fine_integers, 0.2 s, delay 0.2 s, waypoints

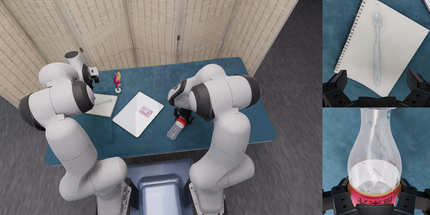R 385 -155 30, -27 22 -94, -63 -78 0, 57. L 577 408 142, 0 0 -100, -97 -26 0, 85. Camera -166 -17 1122, 52 -1 -85, -5 -100 -2
38524,-15522,3012,-28118,9887,5051,5748,57661,40804,14165,-24854,19126,-13,8488

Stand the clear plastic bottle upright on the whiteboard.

38646,-15402,3315,-28148,9857,5055,2987,57641,40824,14243,-25022,19010,-21,8500
